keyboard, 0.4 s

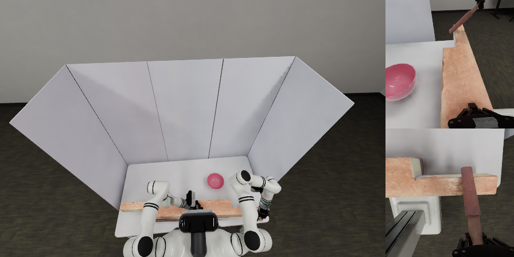R 442 1170 248, 1 94 -33, 100 0 3, 24. L 70 1264 334, 71 70 2, 3 0 -100, 0. Camera 1421, 0 75 66, 100 -1 0

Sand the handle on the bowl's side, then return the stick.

R> d21 w1 x24
